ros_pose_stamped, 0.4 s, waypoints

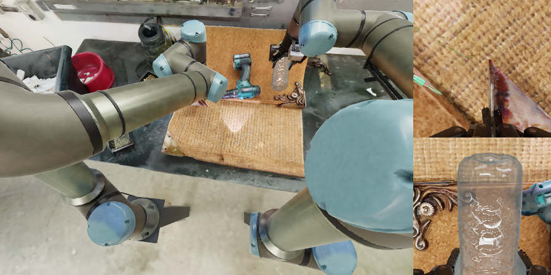R 636 -225 215, 15 -2 -99, 9 100 -1, 58. L 548 120 110, 0 5 -100, -69 73 3, 4. Camera 77 1 748, 38 9 -92, 10 -99 -6
right_pose: {position: {x: 0.6357, y: -0.2246, z: 0.2151}, orientation: {x: 0.043, y: 0.996, z: -0.007, w: 0.074}}
right_gripper: {position: 0.0576}
left_pose: {position: {x: 0.5480, y: 0.1203, z: 0.1103}, orientation: {x: -0.369, y: 0.929, z: 0.022, w: 0.010}}
left_gripper: {position: 0.0043}

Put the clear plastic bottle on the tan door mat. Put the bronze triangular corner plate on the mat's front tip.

right_pose: {position: {x: 0.6358, y: -0.2246, z: 0.2150}, orientation: {x: 0.043, y: 0.996, z: -0.007, w: 0.074}}
right_gripper: {position: 0.0175}
left_pose: {position: {x: 0.4970, y: 0.1322, z: 0.0715}, orientation: {x: -0.368, y: 0.929, z: 0.028, w: -0.015}}
left_gripper: {position: 0.0000}
